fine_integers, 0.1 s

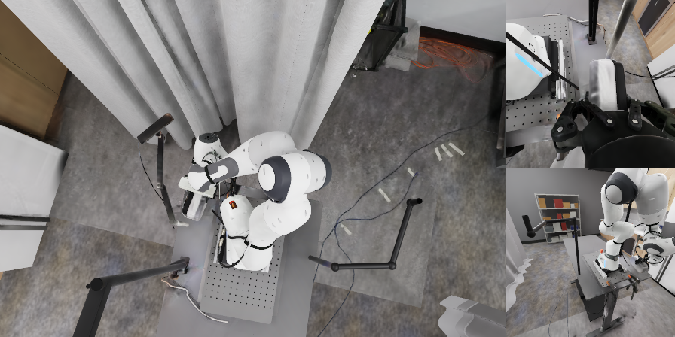R 105 228 99, -59 11 -80, 15 99 3, 75. Camera -9 -26 1604, 18 3 -98, 17 -98 0
10455,22805,9886,-1819,-24994,-964,7495

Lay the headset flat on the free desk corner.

11946,22464,7658,-2419,-25576,-712,3574
